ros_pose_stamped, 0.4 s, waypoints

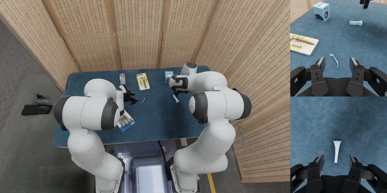R 533 -271 123, 0 0 -100, -53 85 0, 50. L 486 84 140, 37 -68 -63, -88 -47 0, 50. Camera -109 41 1140, 51 -3 -86, -1 -100 3
right_pose: {position: {x: 0.5332, y: -0.2714, z: 0.1231}, orientation: {x: 0.278, y: -0.960, z: -0.001, w: 0.001}}
right_gripper: {position: 0.0496}
left_pose: {position: {x: 0.4856, y: 0.0841, z: 0.1404}, orientation: {x: 0.775, y: -0.463, z: 0.368, w: 0.222}}
left_gripper: {position: 0.0496}

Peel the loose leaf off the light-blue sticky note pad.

finished: true
